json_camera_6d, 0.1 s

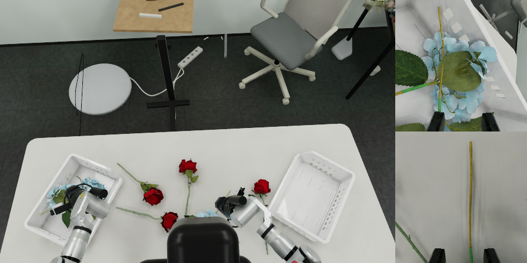R 114 359 1333, -32 19 93, 73 68 11, 36. L -567 296 1283, -68 4 73, -30 -93 -22, 35. Camera 1417, 0 -46 -89
{"right": {"position": [0.114, 0.359, 1.333], "rotation": [0.609, -0.709, 0.356, 0.727, 0.678, 0.106], "gripper": 0.036}, "left": {"position": [-0.567, 0.296, 1.283], "rotation": [-0.673, 0.368, -0.641, -0.297, -0.929, -0.220], "gripper": 0.035}}

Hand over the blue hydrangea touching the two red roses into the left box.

{"right": {"position": [0.117, 0.370, 1.334], "rotation": [0.636, -0.706, 0.310, 0.707, 0.695, 0.132], "gripper": 0.035}, "left": {"position": [-0.567, 0.296, 1.283], "rotation": [-0.673, 0.368, -0.642, -0.298, -0.929, -0.220], "gripper": 0.036}}
